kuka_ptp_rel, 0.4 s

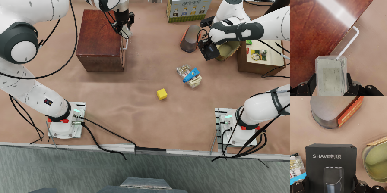R joints 17 -6 8 -143 -1 138 2, 416 -337 163, 0 -3 -100, 39 -92 2, 73. L joints -26 4 -12 -116 -3 119 -76, 445 174 260, -1 -2 -100, 65 -76 1, 58. Camera -248 27 1080, 34 2 -94, 4 -100 0

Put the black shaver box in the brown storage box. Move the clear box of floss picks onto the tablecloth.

R: PTP_REL {A1 -2.58, A2 -2.92, A3 -3.22, A4 -2.25, A5 -0.59, A6 -0.89, A7 -1.79}
R: GRIP(33.8)
L: PTP_REL {A1 -1.90, A2 2.62, A3 -1.09, A4 1.65, A5 0.80, A6 0.92, A7 -2.81}
L: GRIP(18.8)
